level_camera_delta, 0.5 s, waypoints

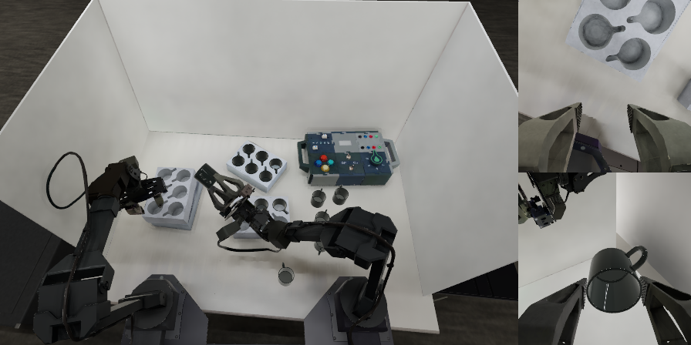R -138 672 386, -74 -42 52, 51 -86 3, 51. L -348 788 365, 1 100 1, 92 -1 40, 46. Camera 1030, -2 85 53, 100 2 0

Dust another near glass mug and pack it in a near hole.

R614654507395519452485 L500500500500500500500
